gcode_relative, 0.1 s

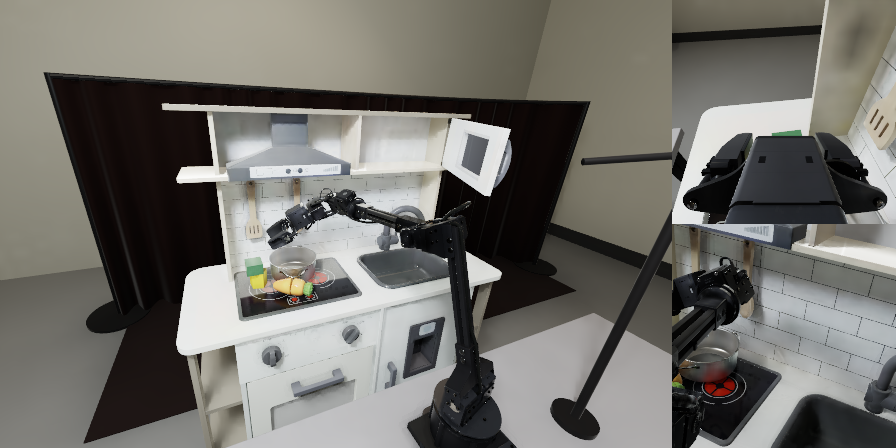R 390 213 125, 15 87 -47, 98 -17 -1, 50. Camera -197 337 396, 84 -40 -37, -42 -91 3

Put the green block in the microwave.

G91 G1 X1.3 Y2.8 Z-1.4 A0.1 B-0.1 C0.8 S51.8
